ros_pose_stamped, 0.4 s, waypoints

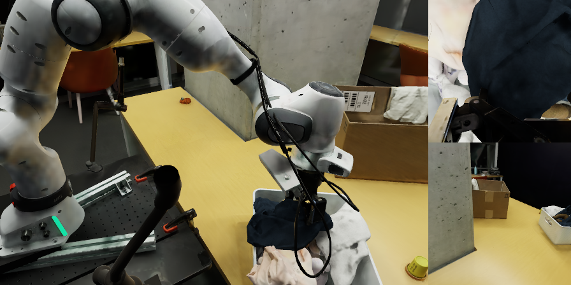R 561 -346 226, -3 -1 -100, 19 98 -1, 89. Camera 116 -721 803, 39 74 -55, 88 -47 0
pose: {position: {x: 0.5607, y: -0.3457, z: 0.2265}, orientation: {x: -0.097, y: -0.995, z: 0.006, w: 0.013}}
gripper: {position: 0.0886}

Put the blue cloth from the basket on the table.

pose: {position: {x: 0.5664, y: -0.3495, z: 0.2267}, orientation: {x: -0.093, y: -0.996, z: 0.000, w: 0.001}}
